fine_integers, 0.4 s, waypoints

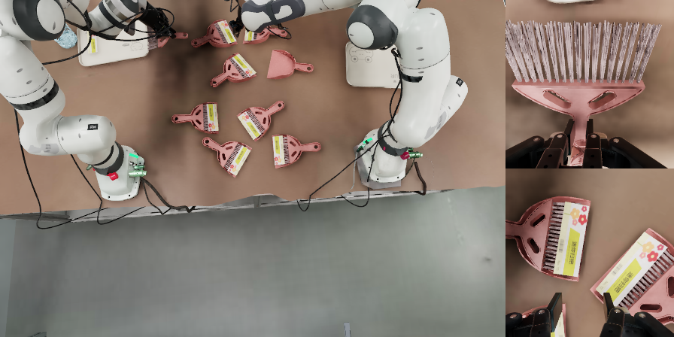R 516 4 80, 9 19 -98, 51 -85 -12, 51. L 533 300 74, 2 -46 -89, 100 4 0, 17. Camera -315 8 1161, 22 -1 -98, -7 -100 -1
51640,379,8023,-28646,-7792,-2030,5107,53333,30001,7428,19158,19839,-4672,1737

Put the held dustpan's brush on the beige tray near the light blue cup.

56081,6691,6623,-29071,-5241,-2099,5090,53810,36985,8428,19245,19578,-5018,0
